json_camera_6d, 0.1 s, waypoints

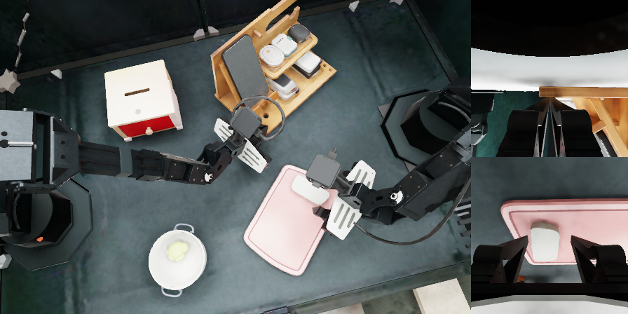R 188 89 626, -34 9 94, -53 81 -27, 54. L 70 -69 697, 67 -48 57, -70 -66 26, 0. Camera 665, -5 -32 -95
{"right": {"position": [0.188, 0.089, 0.626], "rotation": [0.782, 0.582, 0.222, -0.525, 0.808, -0.268], "gripper": 0.054}, "left": {"position": [0.070, -0.069, 0.697], "rotation": [-0.247, 0.574, 0.780, -0.702, -0.662, 0.265], "gripper": 0.000}}

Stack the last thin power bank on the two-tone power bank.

{"right": {"position": [0.190, 0.088, 0.632], "rotation": [0.782, 0.581, 0.225, -0.525, 0.810, -0.262], "gripper": 0.055}, "left": {"position": [0.061, -0.061, 0.720], "rotation": [-0.297, 0.596, 0.746, -0.708, -0.661, 0.247], "gripper": 0.000}}
